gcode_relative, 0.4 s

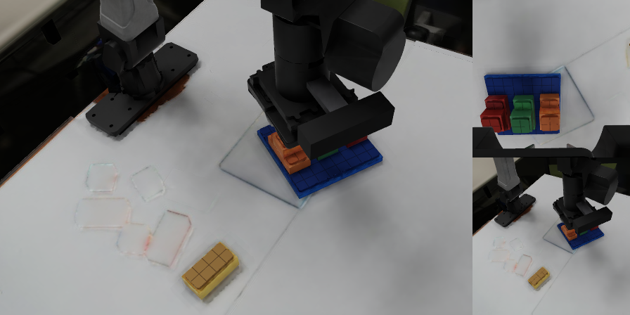R 272 13 101, -4 0 -100, -46 -89 1, 39. Camera 557 -349 605, -45 42 -79, 78 61 -12

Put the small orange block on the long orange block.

G91 G1 X0.8 Y0.3 Z-0.2 A0.0 B0.0 C0.0 S40.1
